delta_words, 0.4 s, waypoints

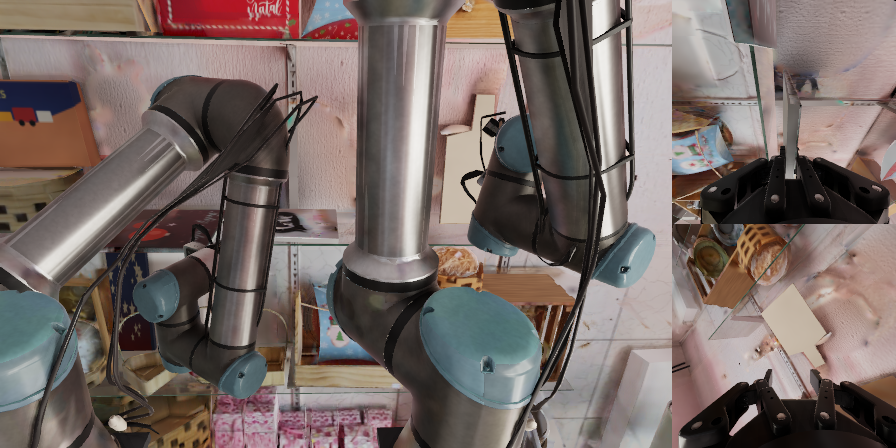R 359 168 826, 36 21 91, -76 -50 41, 62. L -139 379 861, 49 0 87, 0 -100 0, 13. Camera 418, 1 38 93, 100 -2 0

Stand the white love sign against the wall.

R right 0 close 1 L right 37 up 54 tipaway 17 cw 10 tipleft 15 close 13
